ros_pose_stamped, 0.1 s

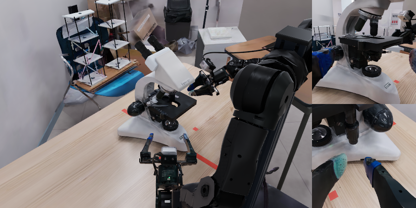R 351 -138 151, 52 76 -38, 83 -56 1, 25. L 235 144 187, 61 -71 36, -76 -65 1, 93. Camera -135 617 768, 53 -59 -61, -75 -66 0
right_pose: {position: {x: 0.3511, y: -0.1380, z: 0.1511}, orientation: {x: -0.732, y: -0.396, z: -0.492, w: 0.256}}
right_gripper: {position: 0.0245}
left_pose: {position: {x: 0.2346, y: 0.1442, z: 0.1875}, orientation: {x: 0.514, y: -0.234, z: 0.748, w: 0.348}}
left_gripper: {position: 0.0929}

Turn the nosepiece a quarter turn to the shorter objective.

right_pose: {position: {x: 0.3458, y: -0.1288, z: 0.1720}, orientation: {x: -0.682, y: -0.450, z: -0.506, w: 0.277}}
right_gripper: {position: 0.0274}
left_gripper: {position: 0.0944}
